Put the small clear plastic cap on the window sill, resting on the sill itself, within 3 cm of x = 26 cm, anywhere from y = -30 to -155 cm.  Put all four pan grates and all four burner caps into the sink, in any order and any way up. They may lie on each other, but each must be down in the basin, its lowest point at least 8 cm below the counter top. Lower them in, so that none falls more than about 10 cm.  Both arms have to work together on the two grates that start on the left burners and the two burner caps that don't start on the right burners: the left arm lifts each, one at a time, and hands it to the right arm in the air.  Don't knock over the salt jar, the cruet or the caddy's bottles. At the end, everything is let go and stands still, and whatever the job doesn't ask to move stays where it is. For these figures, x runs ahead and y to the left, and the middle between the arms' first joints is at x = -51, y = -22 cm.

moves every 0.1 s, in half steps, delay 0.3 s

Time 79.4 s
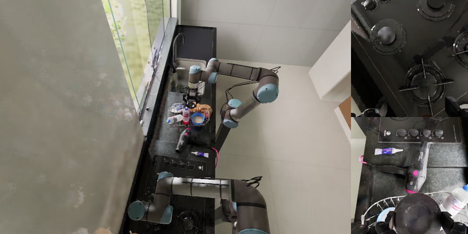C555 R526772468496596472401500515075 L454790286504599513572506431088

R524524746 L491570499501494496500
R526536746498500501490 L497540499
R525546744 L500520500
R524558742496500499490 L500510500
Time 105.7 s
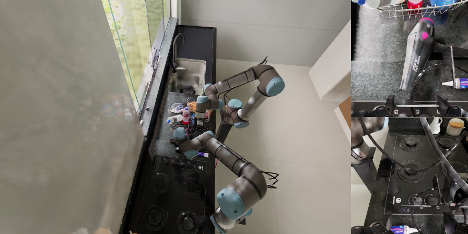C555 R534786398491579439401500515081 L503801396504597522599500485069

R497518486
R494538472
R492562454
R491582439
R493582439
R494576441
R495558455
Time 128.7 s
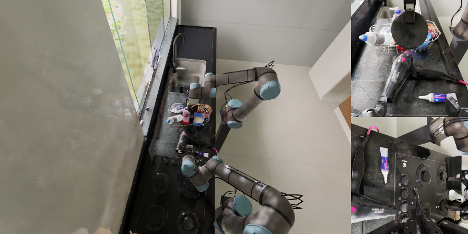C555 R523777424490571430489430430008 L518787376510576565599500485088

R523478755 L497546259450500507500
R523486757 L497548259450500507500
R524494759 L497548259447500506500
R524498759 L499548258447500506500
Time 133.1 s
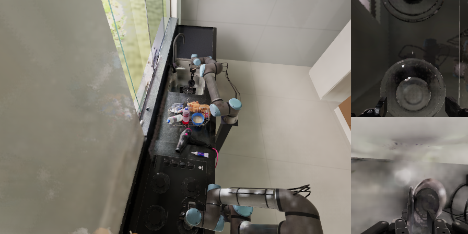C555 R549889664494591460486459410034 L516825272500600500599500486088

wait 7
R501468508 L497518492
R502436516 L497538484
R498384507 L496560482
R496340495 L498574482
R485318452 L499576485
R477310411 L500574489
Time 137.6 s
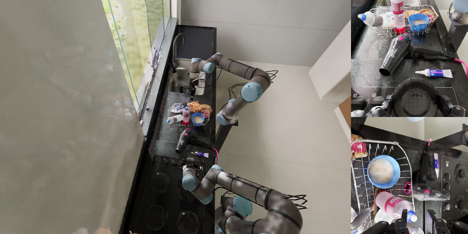C555 R529775486491582443488442419034 L519797364509576564599500486074

R483502254482498502500 L510480636
R484504251484498502500 L506486589
R484506251485500501500 L503492550
R484508253489500500500 L501496527
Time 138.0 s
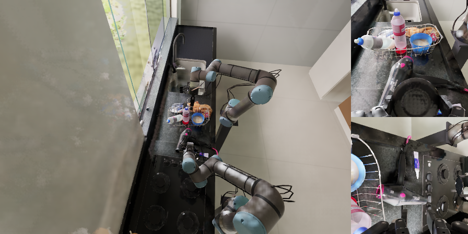C555 R526775458490576436489435425034 L521792390510572569599500486074

R488508279491500499500 L500498513
R490508304 L501498508
R494506362 L499498504
R498504410
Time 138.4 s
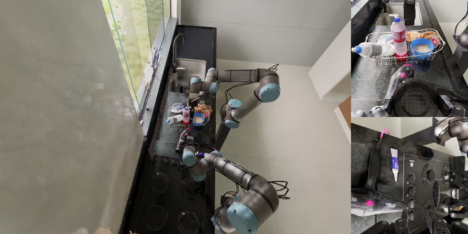C555 R524776429489572432490431429034 L521791398510571570599500486074

R499502449
R500502475
R500502487
R500502494
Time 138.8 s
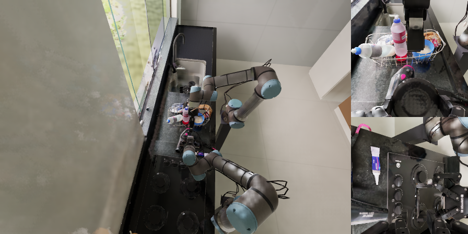C555 R523776411489571430490429430034 L521791399510571570599500486074

hold
hold
hold
hold
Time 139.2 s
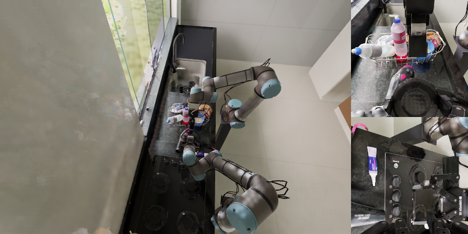C555 R523777408490571430489429430034 L521791399510571570599500486074

hold
R496524482
R492548460
R491564444
R490574436
R493562443
R495548457
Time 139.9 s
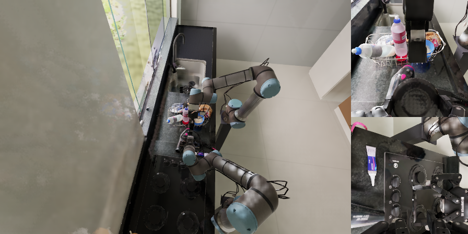C555 R522779406490571430489429430034 L521791399510571570599500486074

R498530471
R498518484
R499508492500500500466
R501504496500500500466
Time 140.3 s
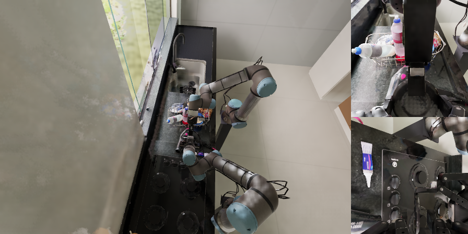C555 R521786400490571430489429430034 L521791399510571570599500486074

R500502500500500500466
hold
R500502500500500500476
R500500500500500500490
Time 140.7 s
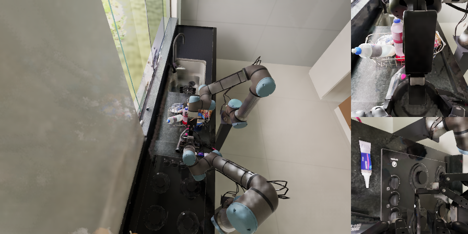C555 R521788398490571430489429430034 L521791399510571570599500486074

R500502500500500500492
R500500500500500500492
R500500500500500500492
hold
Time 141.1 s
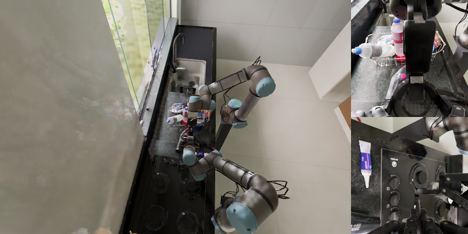C555 R521788398490571430490429430008 L521791399510571570599500486074

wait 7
L500500500502500499514
L500500500502500499514
R500500500 L500500500502500499514
L500500500500500500514
L500498500500500500514
hold
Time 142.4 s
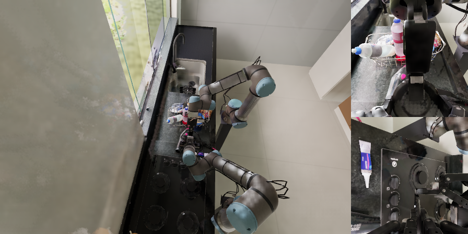C555 R521788398490571430490429430008 L521791399510571570599500486074

hold
hold
hold
hold
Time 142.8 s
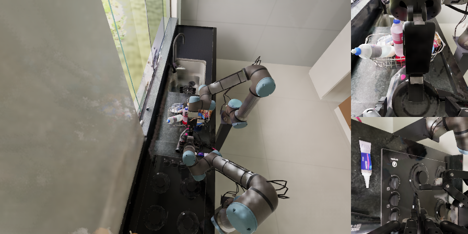C555 R521788398490571430489429430008 L521791399510571570599500485088

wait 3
R504478524 L497480480
R507456550 L494460460
R511432604 L488434417
R514418652 L483412381
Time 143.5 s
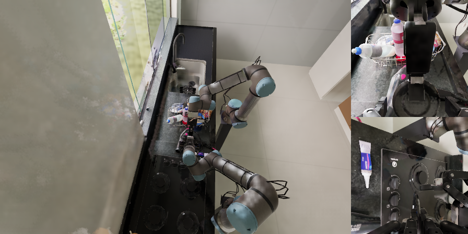C555 R521788398490571430489429430008 L521791399510571570599500486088

R516420696 L477418340
R520426724 L474432312
R522438741 L471452294
R523446751 L471470285
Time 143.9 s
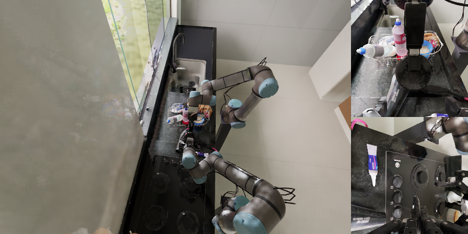C555 R522781409490571430489429430008 L520784391510571570599500486088

R525458754 L477482309
R526468758 L481490333
R524478759 L488494383
R525484761 L493498426
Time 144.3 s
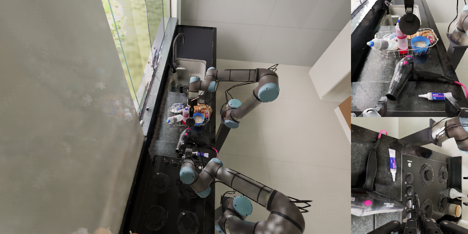C555 R523774437490571430489429430008 L516777367510571570599500485088

R525492761 L496498459
R525498763 L498498482
R525508763 L499500492
R526516765502500499493
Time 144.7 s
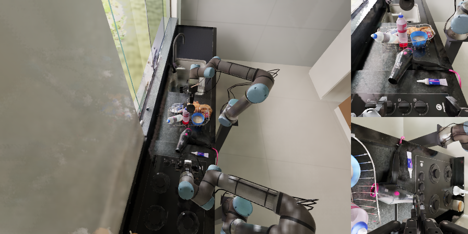C555 R526771468490571430489429430008 L514776351510571570599500485088

R526528765504500501493
R527536762506500500493
R527548760508500499493
R527558760510500499493
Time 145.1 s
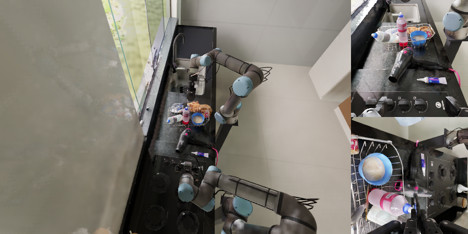C555 R528771500490571430489429430008 L514776350510571570599500486088

R528570758512500498493
R527578756514500497493
R528588753516500497493
R528596751516500498493
